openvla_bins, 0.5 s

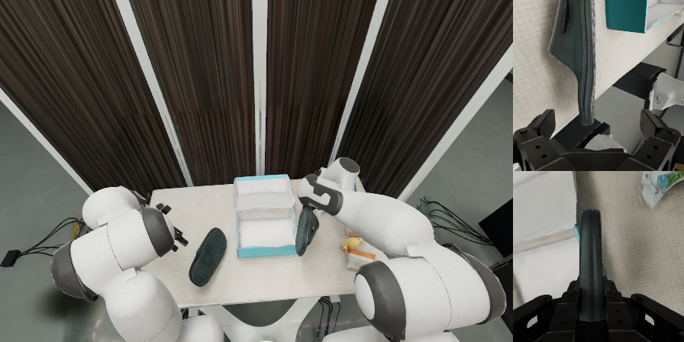R 220 155 1043, -22 53 82, 94 33 5, 16. L -307 306 995, 69 68 24, 65 -43 -63, 85. Camera 1117, -2 -65 -76

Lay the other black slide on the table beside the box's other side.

162 148 146 142 66 105 0 128 128 128 128 128 128 255
